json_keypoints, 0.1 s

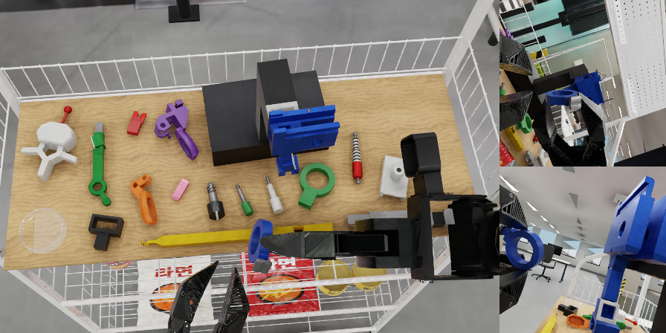R 439 7 145, 3 100 8, 30 7 -95, 50. L 416 57 112, 91 -39 12, -34 -88 -32, 20. Camera 239 38 774, 43 -3 -90, -8 -100 0
{"right": {"points": [435.4, -112.8, 135.7, 428.8, 4.4, 178.5, 449.8, 9.1, 112.4]}, "left": {"points": [306.7, 103.8, 97.0, 409.4, 39.2, 105.1, 422.8, 74.3, 118.0]}}

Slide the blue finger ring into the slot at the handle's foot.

{"right": {"points": [437.6, -102.5, 126.4, 444.8, 14.8, 154.3, 452.0, 17.4, 129.1]}, "left": {"points": [306.7, 103.8, 97.0, 409.3, 39.1, 105.0, 422.8, 74.4, 118.0]}}
